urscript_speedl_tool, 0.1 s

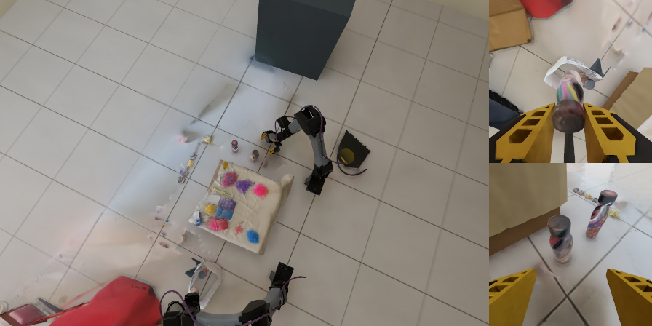R 145 1382 480, -79 53 -32, -41 -5 91, 92. L -232 1186 -348, -17 98 2, -11 -4 99, 32. Camera 1285, 1 97 25, 100 -1 0

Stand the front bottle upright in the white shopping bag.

speedl(in_tool([-0.015, 0.002, 0.000, 0.01, 0.05, -0.02]), a=5) # right
rq_move(0) # right
speedl(in_tool([0.001, -0.008, 0.028, -0.03, -0.03, -0.03]), a=5) # left
rq_move(255) # left
